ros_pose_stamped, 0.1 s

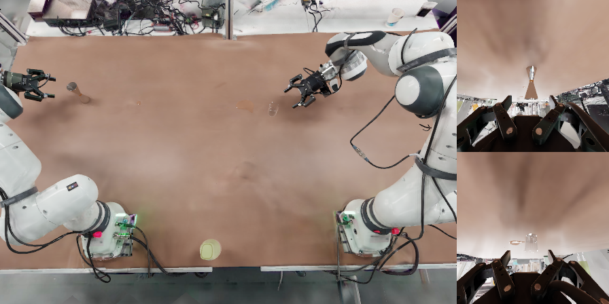R 524 -262 79, -29 77 -57, -94 -35 0, 85. L 574 812 125, 15 -81 -57, 98 18 0, 85. Camera -84 22 1047, 34 0 -94, -1 -100 0
right_pose: {position: {x: 0.5242, y: -0.2620, z: 0.0787}, orientation: {x: -0.728, y: 0.506, z: 0.381, w: 0.263}}
right_gripper: {position: 0.0847}
left_pose: {position: {x: 0.5737, y: 0.8119, z: 0.1249}, orientation: {x: 0.566, y: 0.682, z: -0.296, w: 0.356}}
left_gripper: {position: 0.0852}

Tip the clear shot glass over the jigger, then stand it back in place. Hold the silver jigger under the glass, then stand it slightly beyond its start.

right_pose: {position: {x: 0.5200, y: -0.2565, z: 0.0778}, orientation: {x: -0.727, y: 0.507, z: 0.380, w: 0.264}}
left_pose: {position: {x: 0.5749, y: 0.8072, z: 0.1202}, orientation: {x: 0.566, y: 0.683, z: -0.295, w: 0.355}}
